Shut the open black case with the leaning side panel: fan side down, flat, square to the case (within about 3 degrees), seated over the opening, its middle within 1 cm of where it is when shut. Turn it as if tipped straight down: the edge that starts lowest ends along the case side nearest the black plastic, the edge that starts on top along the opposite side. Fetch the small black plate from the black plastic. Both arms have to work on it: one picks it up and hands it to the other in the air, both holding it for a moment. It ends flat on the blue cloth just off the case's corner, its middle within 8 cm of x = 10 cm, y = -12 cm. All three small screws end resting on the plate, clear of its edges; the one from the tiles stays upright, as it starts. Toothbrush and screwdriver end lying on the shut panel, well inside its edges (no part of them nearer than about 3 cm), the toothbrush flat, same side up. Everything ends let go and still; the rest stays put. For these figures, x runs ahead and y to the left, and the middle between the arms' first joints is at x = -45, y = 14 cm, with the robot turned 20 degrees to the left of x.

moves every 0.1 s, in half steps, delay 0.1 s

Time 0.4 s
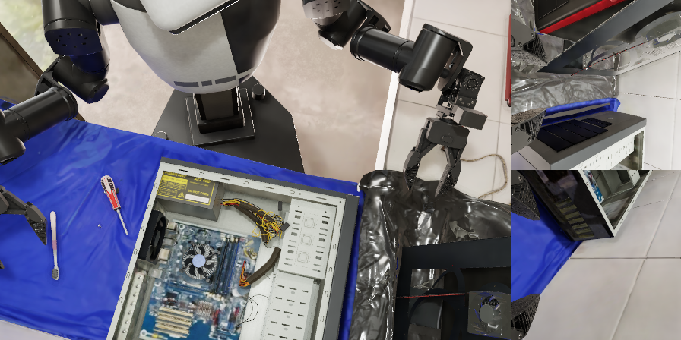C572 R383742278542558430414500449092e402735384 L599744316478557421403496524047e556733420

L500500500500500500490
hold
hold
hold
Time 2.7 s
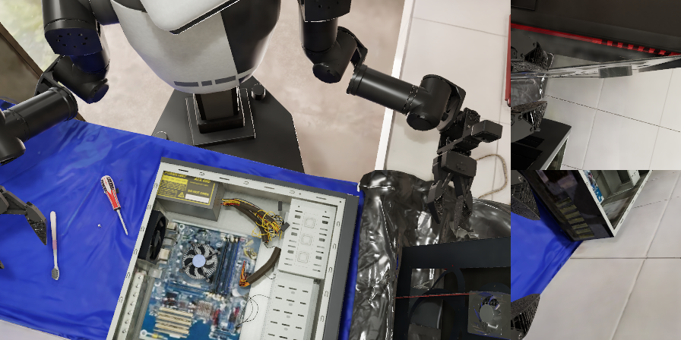C572 R383742278542558430414500449092e402735384 L613746297476492403406477525038e551736398

L524504487471482520500e491498462
L519506490478484517500e494496469
L515506494484488512500e495498477
L508504497491492507500e498498486
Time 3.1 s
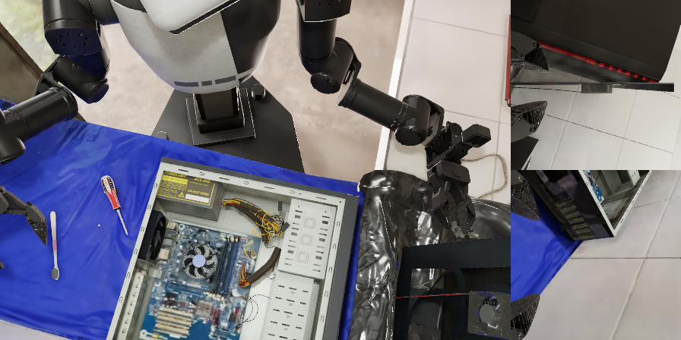C572 R383742278542558430414500449092e402735384 L617746295491471405406470518038e549736391

L504502499496496503500e499498494
hold
hold
hold
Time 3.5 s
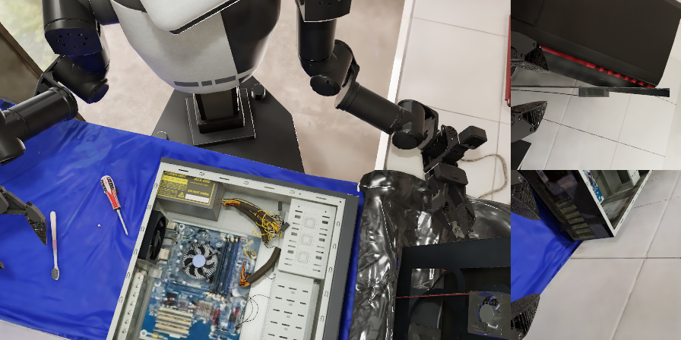C572 R383742278542558430414500449092e402735384 L618747295494468405407468517038e549735389

hold
L498490469e504496484
L494470412e511488459
L488460395e513484451
L490472442e510490471
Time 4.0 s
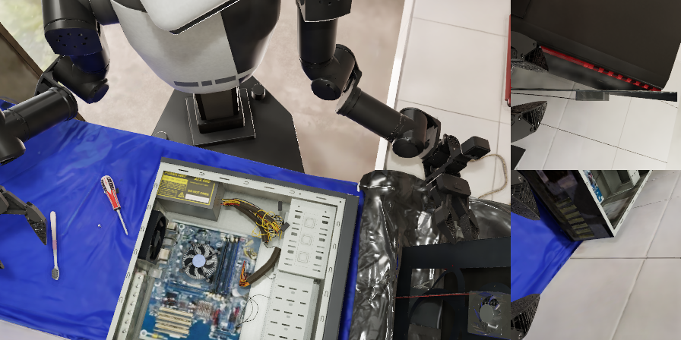C572 R383742278542558430414500449092e402735384 L618743284495468405407468516038e550734386

L496494485
L500504500
hold
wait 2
L500502500500500500463
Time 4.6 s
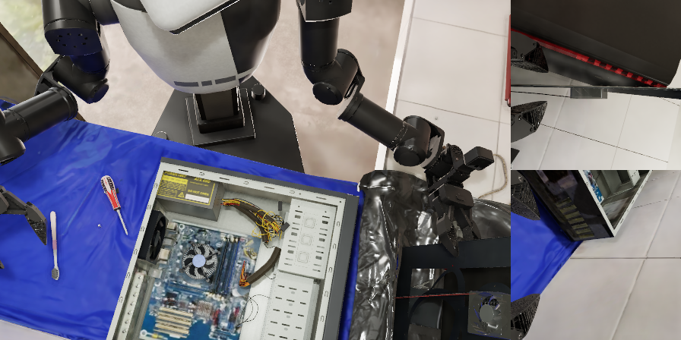C572 R383742278542558430414500449092e402735384 L617741280494468406407468517038e550733382

L500502500500500500463
L500500500500502500473
L500498500500502500492
hold
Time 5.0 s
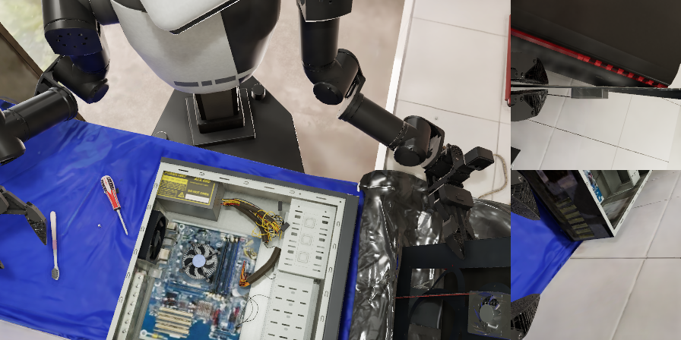C572 R383742278542558430414500449092e402735384 L617741280493468406407468517004e550733383

hold
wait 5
L473474503504502484497
L445446505506504469497
L424436510503504462497
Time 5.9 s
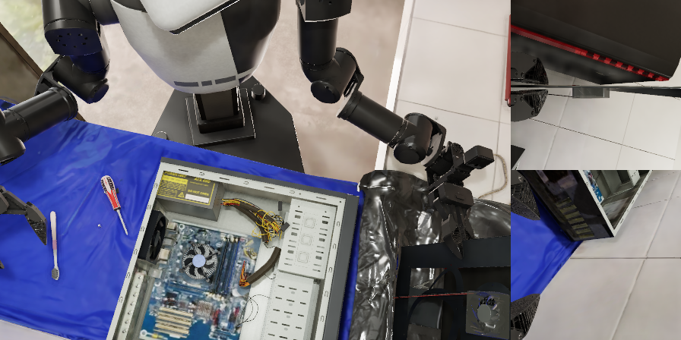C572 R383742278542558430414500449092e402735384 L614739280491471405405474517005e548734385

L418442513503504462497e470518577
L419456517503502466497e481514582
L421468520502504470497
L431476517501504476497
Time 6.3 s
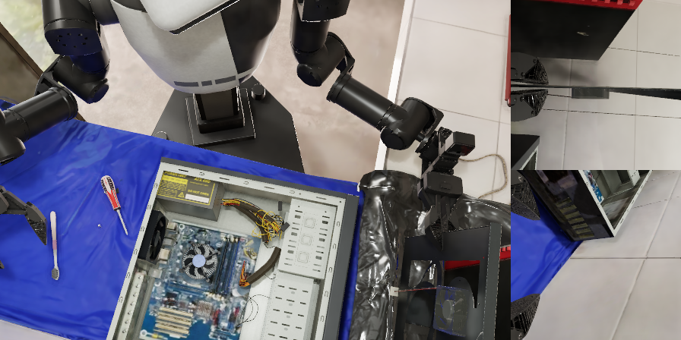C572 R383742278542558430414500449092e402735384 L597728283482478404402500518004e542738400

L433482517499502476497e492500561
L431486521499502474497e493498570
L430488523499502476497
L430492525499502476497
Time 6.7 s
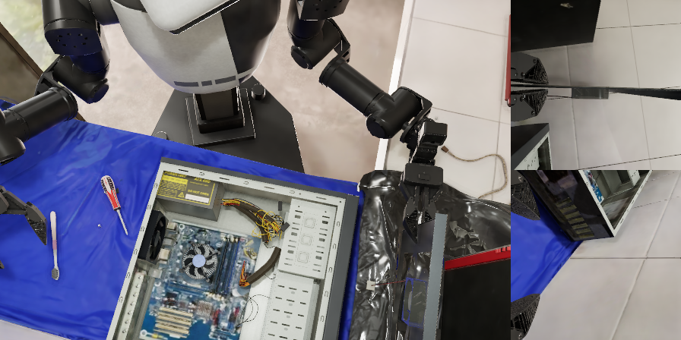C572 R383742278542558430414500449092e402735384 L585726287478483404403518519004e539737412

L428496527497502477497e491490565
L432498525497502477497e501486565
L453498516500502486497
L464500513499502490497
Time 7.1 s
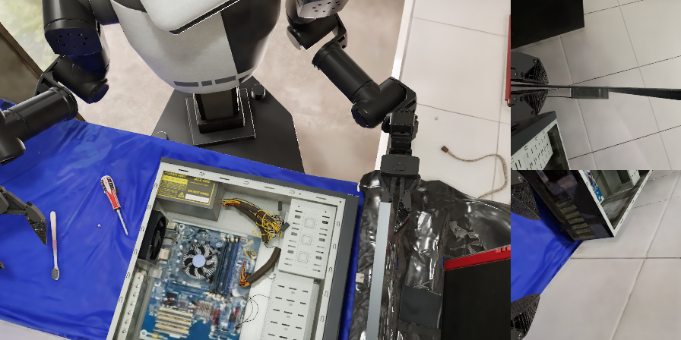C572 R383742278542558430414500449092e402735384 L573727292476486404407531519004e538736423

L466502514497500490497e515486540
L466502514497500490497e526484546
L470502514499502490497
L474500511499502494497
